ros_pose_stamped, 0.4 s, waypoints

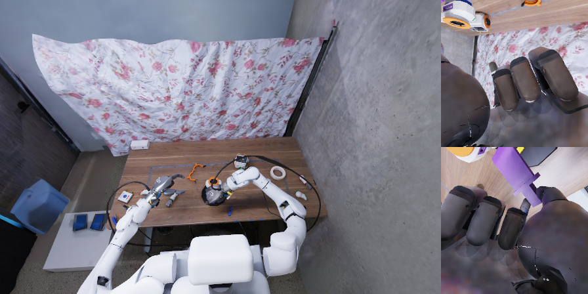R 401 19 150, 24 2 -97, -6 -100 -3, 14, tips -42 -143 233, -42 -169 237, -20 -140 138, -1 -142 133, 16 -149 128. L 455 200 274, 21 -62 -75, 98 10 19, 71, tips -95 123 213, -96 208 218, -43 152 124, -25 150 119, -8 162 111. Camera -118 13 1284, 65 -4 -76, -6 -100 1
right_pose: {position: {x: 0.4009, y: 0.0188, z: 0.1500}, orientation: {x: -0.992, y: 0.031, z: -0.119, w: 0.012}}
right_gripper: {position: 0.0141}
right_thumb: {thumb_x: -0.0416, thumb_y: -0.1434, thumb_z: 0.2330}
right_index: {index_x: -0.0425, index_y: -0.1686, index_z: 0.2374}
right_middle: {middle_x: -0.0196, middle_y: -0.1400, middle_z: 0.1380}
right_ring: {ring_x: -0.0009, ring_y: -0.1418, ring_z: 0.1332}
right_little: {little_x: 0.0161, little_y: -0.1493, little_z: 0.1280}
left_pose: {position: {x: 0.4555, y: 0.1999, z: 0.2741}, orientation: {x: 0.650, y: 0.674, z: -0.161, w: 0.312}}
left_gripper: {position: 0.0708}
left_thumb: {thumb_x: -0.0948, thumb_y: 0.1226, thumb_z: 0.2130}
left_index: {index_x: -0.0959, index_y: 0.2085, index_z: 0.2180}
left_middle: {middle_x: -0.0428, middle_y: 0.1524, middle_z: 0.1240}
left_ring: {ring_x: -0.0250, ring_y: 0.1500, ring_z: 0.1186}
left_little: {little_x: -0.0085, little_y: 0.1617, little_z: 0.1114}

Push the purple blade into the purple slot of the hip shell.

right_pose: {position: {x: 0.4083, y: 0.0181, z: 0.1542}, orientation: {x: -0.992, y: 0.028, z: -0.119, w: 0.018}}
right_gripper: {position: 0.0000}
right_thumb: {thumb_x: -0.0417, thumb_y: -0.1434, thumb_z: 0.2331}
right_index: {index_x: -0.0426, index_y: -0.1690, index_z: 0.2376}
left_pose: {position: {x: 0.4555, y: 0.1999, z: 0.2741}, orientation: {x: 0.650, y: 0.674, z: -0.161, w: 0.311}}
left_gripper: {position: 0.0734}
left_thumb: {thumb_x: -0.0947, thumb_y: 0.1229, thumb_z: 0.2131}
left_index: {index_x: -0.0956, index_y: 0.2080, index_z: 0.2181}
left_middle: {middle_x: -0.0428, middle_y: 0.1524, middle_z: 0.1241}
